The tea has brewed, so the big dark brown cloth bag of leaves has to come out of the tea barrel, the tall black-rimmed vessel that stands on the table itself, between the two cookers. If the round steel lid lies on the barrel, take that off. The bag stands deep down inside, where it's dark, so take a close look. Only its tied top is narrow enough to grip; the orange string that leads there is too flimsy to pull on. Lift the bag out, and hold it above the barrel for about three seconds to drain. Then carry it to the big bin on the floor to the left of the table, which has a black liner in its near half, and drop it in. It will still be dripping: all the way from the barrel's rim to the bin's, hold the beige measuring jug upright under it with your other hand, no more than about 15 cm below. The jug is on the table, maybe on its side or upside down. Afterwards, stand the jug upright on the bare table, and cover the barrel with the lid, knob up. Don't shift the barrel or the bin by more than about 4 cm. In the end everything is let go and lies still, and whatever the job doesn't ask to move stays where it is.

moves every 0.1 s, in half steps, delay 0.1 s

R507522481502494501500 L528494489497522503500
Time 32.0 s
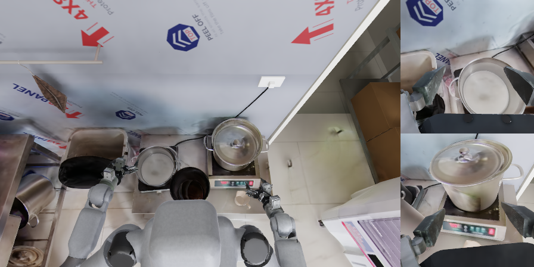C565 R577796319480559579596496527089e594730171 L409795349518559578597504475088e376749200

R514544463504488501500 L553490480493542508500
R527566448501490503491 L554488478494548510495e428400543
R527566448501490503491 L554488476494548510495e432398553
R525566447501490503489 L554494472491550512494
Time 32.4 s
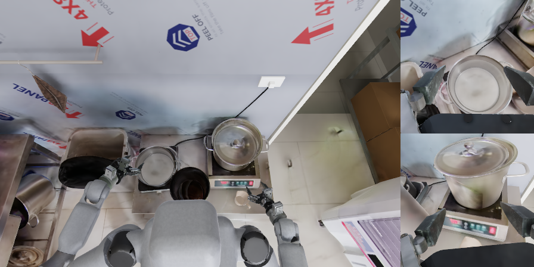C565 R579803313473555579594496535085e593728169 L421793345537563568585506448087e367737207

R525566447501490503494 L557490475492550510500
R525566447501490503492 L554490478494548510495
R524564449502488501494 L555488479494548510500
R522560453502488501492 L556488477492548510495
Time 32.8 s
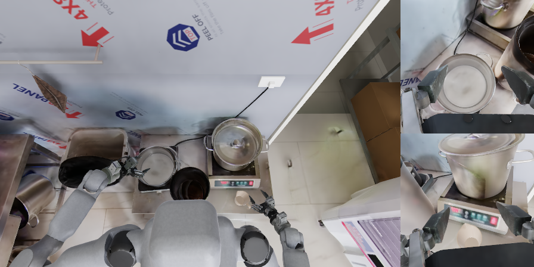C565 R583815303465552578590496543074e594728170 L434790338554570547560508420081e358720221

R524560456501488503495 L555488479492548510500
R524560456504488501492 L555490479494550510495
R524562456504488501494 L554492476494550510500
R522562453503488503492 L551498473492550510495
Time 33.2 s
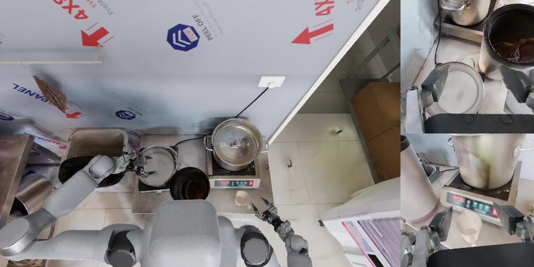C565 R587825294457549576586496552066e596731172 L448787333562575522526507404076e356699245

R524560456504488501494 L551500475495550509500
R524560456502488501492 L549506478499548508495e541450606
R521560457502488501494 L548510476499548508500
R521562461504490501493e492558525 L544518474502550507495
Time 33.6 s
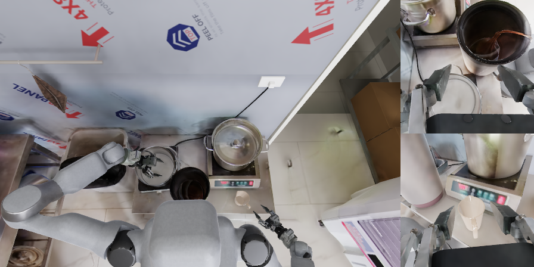C565 R590836284449546573580495560057e598738176 L459787326561579497490504401071e363684268

R521564463503490503495e483570528 L541522477504552506500
R514568482504494501495 L538526474502550505495
R507574494502496501500 L539526477504550506500
R494568504 L539526477504550506494
